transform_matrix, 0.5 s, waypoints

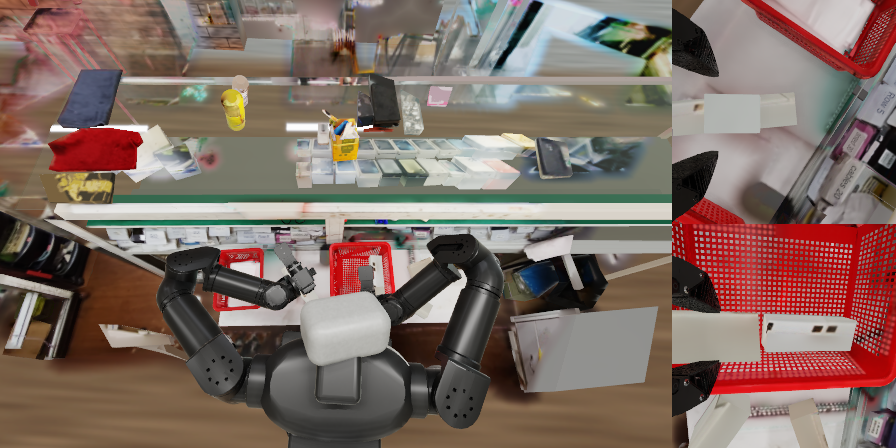R 259 -138 108, 28 -24 -93, 8 -96 27, 45. L 310 158 130, 20 16 -97, 61 -79 0, 74. Camera 51 7 1280, 40 2 -92, 6 -100 0
right matrix: 0.957 0.079 0.281 0.259 0.149 -0.960 -0.237 -0.138 0.250 0.269 -0.930 0.108; gripper: 0.045
left matrix: 0.767 0.609 0.203 0.310 0.588 -0.793 0.161 0.158 0.259 -0.004 -0.966 0.130; gripper: 0.074

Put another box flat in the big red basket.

right matrix: 0.958 0.073 0.276 0.261 0.143 -0.959 -0.243 -0.139 0.247 0.273 -0.930 0.068; gripper: 0.000
left matrix: 0.767 0.609 0.204 0.312 0.587 -0.793 0.161 0.161 0.259 -0.004 -0.966 0.111
